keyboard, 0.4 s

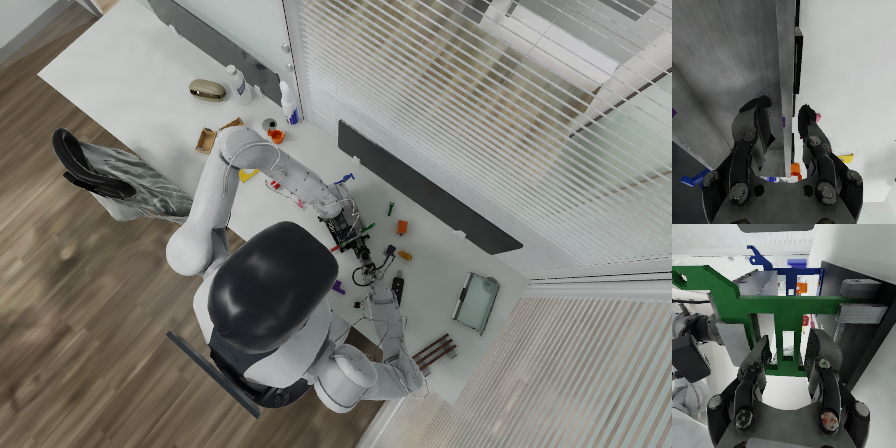R 91 1228 213, -36 -3 93, -2 100 2, 41. L -12 1174 286, 2 100 1, -89 2 -46, 29. Camera 1312, 1 98 22, 100 -1 0

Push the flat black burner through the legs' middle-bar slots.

R> d16 r11 s43 i1 l3 z32 L> a1 r10 z2
